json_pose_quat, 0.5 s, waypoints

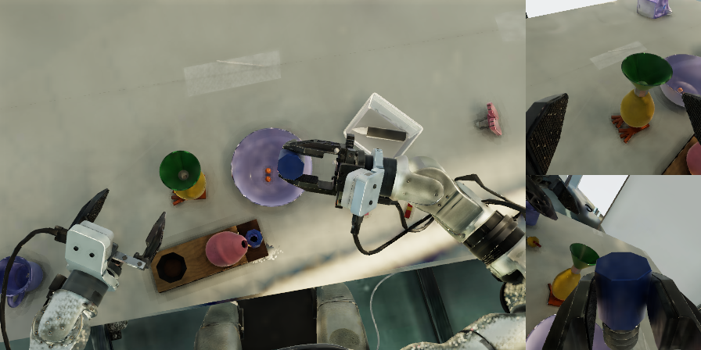R 290 -43 209, 32 95 -2, 80 -26 54, 33. L 270 172 166, 81 -49 -33, -51 -86 0, 80. Camera 146 16 822, 21 -3 -98, -16 -99 0
{"right": {"position": [0.290, -0.043, 0.209], "rotation": [0.230, -0.438, -0.563, -0.661], "gripper": 0.033}, "left": {"position": [0.270, 0.172, 0.166], "rotation": [0.154, 0.785, -0.218, 0.559], "gripper": 0.080}}

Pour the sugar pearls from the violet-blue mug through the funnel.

{"right": {"position": [0.290, -0.073, 0.229], "rotation": [0.337, -0.482, -0.532, -0.609], "gripper": 0.000}, "left": {"position": [0.240, 0.238, 0.176], "rotation": [0.117, 0.794, -0.158, 0.575], "gripper": 0.081}}
